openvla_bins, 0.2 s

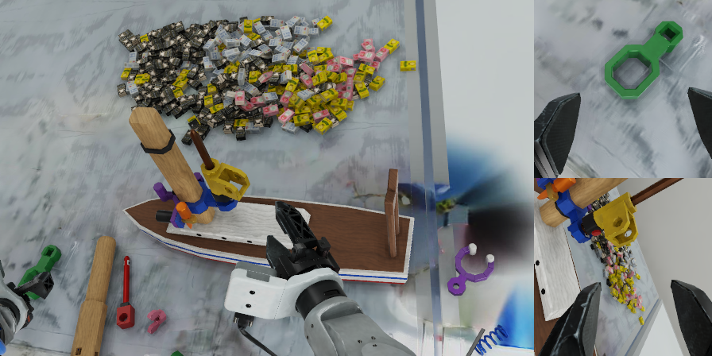R 11 55 629, -38 -60 70, 21 -79 -57, 47. L -367 172 826, -14 -10 99, 89 -46 8, 73. Camera 717, -21 -55 -81

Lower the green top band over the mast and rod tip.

128 128 128 128 128 128 150 128 128 129 128 128 128 230
